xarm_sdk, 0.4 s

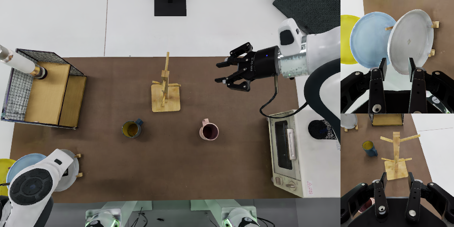R 683 -156 395, 11 69 -71, 99 -14 1, 47. L 349 485 235, -8 55 -83, 7 -83 -55, 40. Camera 479 12 882, 15 -1 -99, -2 -100 1
right.set_servo_cartesian([682.9, -156.1, 395.4, 179.5, -44.6, 82.1])
right.set_gripper_position(461)
left.set_servo_cartesian([348.6, 485.3, 235.1, -146.5, 1.8, 6.0])
left.set_gripper_position(388)

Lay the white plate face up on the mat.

right.set_servo_cartesian([682.9, -155.9, 395.6, 179.5, -44.6, 82.0])
right.set_gripper_position(464)
left.set_servo_cartesian([341.3, 500.5, 233.7, -144.8, 0.5, 7.2])
left.set_gripper_position(386)
